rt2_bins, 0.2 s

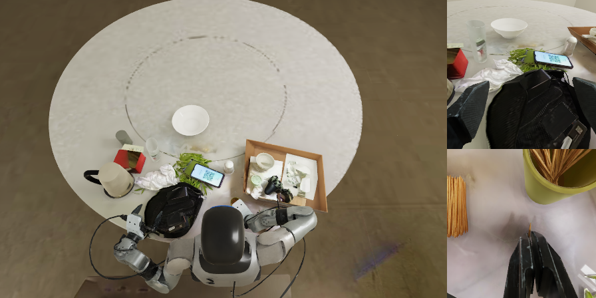R 173 -72 12, 35 28 -89, 60 -80 -1, 1. L 164 289 176, 90 -35 -24, -35 -93 4, 82. Camera -89 9 1140, 48 -1 -88, -1 -100 0

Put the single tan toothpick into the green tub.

0 128 128 131 128 127 127 255 128 128 128 128 128 128 0
